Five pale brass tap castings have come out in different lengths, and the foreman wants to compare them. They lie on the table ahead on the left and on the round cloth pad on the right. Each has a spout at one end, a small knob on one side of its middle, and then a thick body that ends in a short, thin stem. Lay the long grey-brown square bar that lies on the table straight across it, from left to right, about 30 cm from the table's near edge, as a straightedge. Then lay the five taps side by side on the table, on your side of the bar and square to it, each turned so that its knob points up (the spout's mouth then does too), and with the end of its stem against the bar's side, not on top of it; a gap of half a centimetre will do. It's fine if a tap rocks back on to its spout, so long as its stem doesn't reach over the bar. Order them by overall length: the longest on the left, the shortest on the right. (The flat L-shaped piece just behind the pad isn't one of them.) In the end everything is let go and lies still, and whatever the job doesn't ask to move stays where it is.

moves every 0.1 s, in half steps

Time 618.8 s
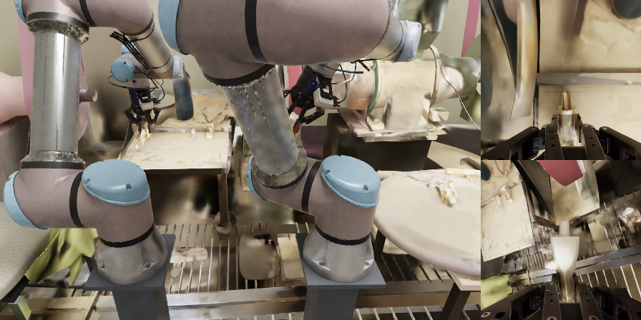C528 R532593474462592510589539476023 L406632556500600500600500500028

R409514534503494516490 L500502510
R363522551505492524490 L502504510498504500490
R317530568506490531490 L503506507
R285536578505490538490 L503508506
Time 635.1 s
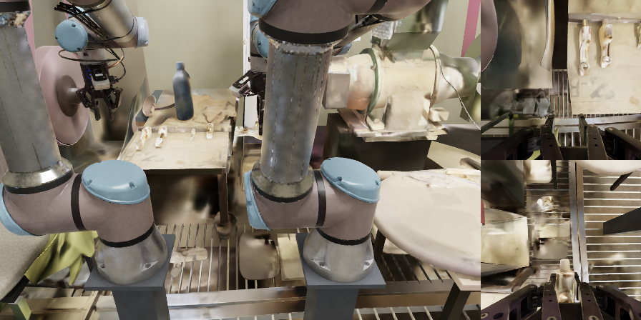C528 R512599482499600501505501400028 L390599507500600500600500500040

R278512573506414497490
R286516586506414497490
R293522597506412497490
R312532626506410497490
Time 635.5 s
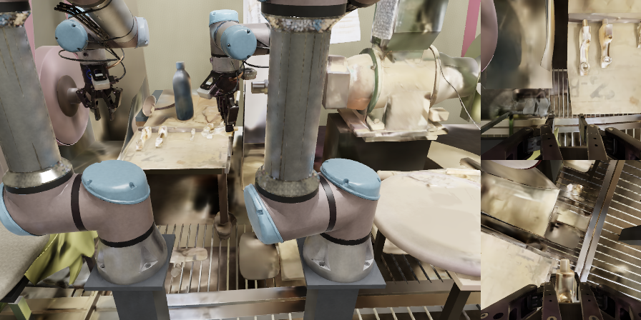C528 R487601492500600503540502409028 L390599507500600500600500500040

R329542651506408497490
R346550674506408497490
R359556688505408495490
R368556692505410495490
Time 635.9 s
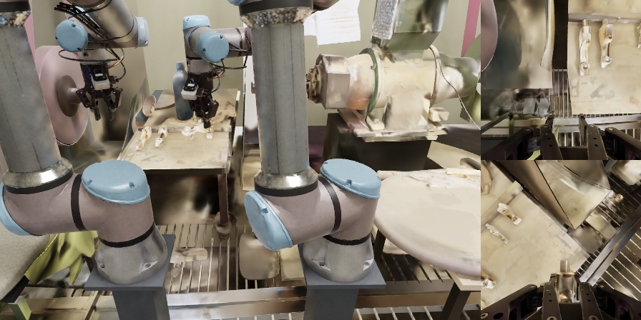C528 R468606512500600504572503431028 L390599507500600500600500500040

R376558691505412495490
R377558695505412495490
R377560697505410493490
R379562694505412493490
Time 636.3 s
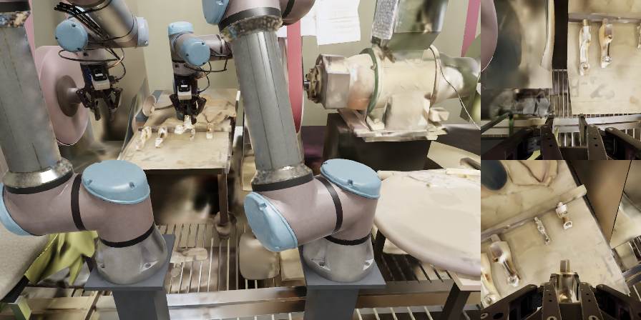C528 R453613535500600507592502461028 L390599507500600500600500500040

R380564694505412493490
R399572662505426493490
R417580632503442495490
R444578588503462495490
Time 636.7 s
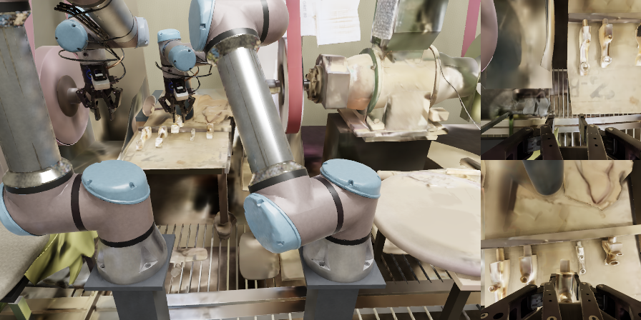C528 R441620554500600508599500490028 L390599507500600500600500500040

R465572553502476498490
R481556528502488500490
R489540514500494500490
R493524507
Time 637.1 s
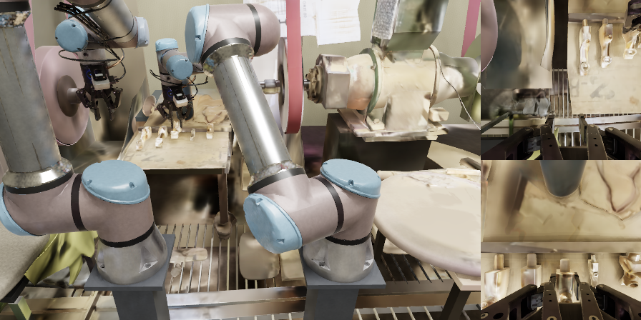C528 R437628560501600509600499499028 L390599507500600500600500500040

R495514505
R496506503
R498502502
hold
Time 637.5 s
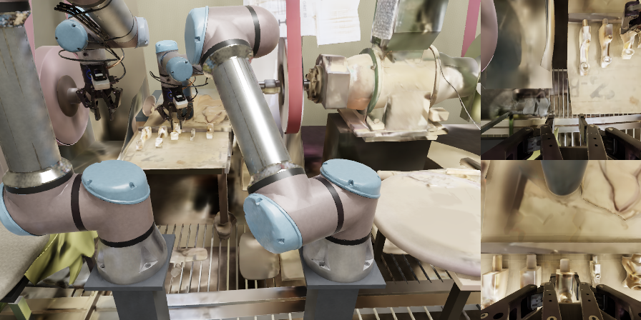C528 R437630561501600508600499500028 L390599507500600500600500500040

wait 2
R499502504
R498504509
R498506509
R498510509
R499512506
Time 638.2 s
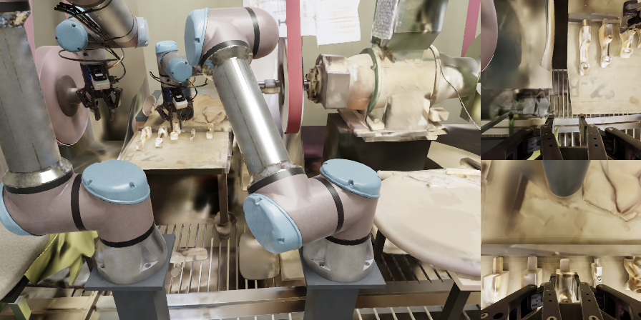C528 R436630561500600509600500500028 L390599507500600500600500500040

R501512504
R500512502
R502510502
R502506502
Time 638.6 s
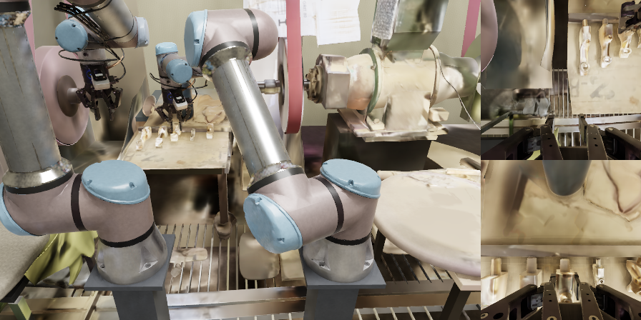C528 R436632562500600509600500500028 L390599507500600500600500500040

R502504502
R502504500500500500514
R502502500500500500512
R502500500500500500512
